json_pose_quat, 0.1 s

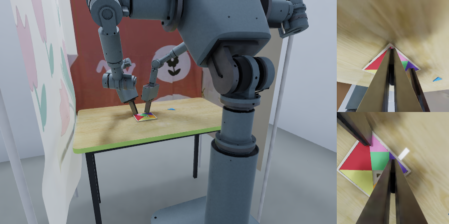R 528 125 26, 12 18 -98, 72 -69 -4, 0. L 534 200 22, -23 -25 -94, 72 -69 1, 0. Camera -698 445 448, 88 -34 -32, -36 -93 0
{"right": {"position": [0.528, 0.125, 0.026], "rotation": [0.062, -0.915, -0.389, -0.090], "gripper": 0.000}, "left": {"position": [0.534, 0.200, 0.022], "rotation": [0.072, 0.907, 0.384, -0.159], "gripper": 0.000}}

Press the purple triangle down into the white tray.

{"right": {"position": [0.532, 0.113, 0.039], "rotation": [0.053, -0.914, -0.395, -0.083], "gripper": 0.041}}
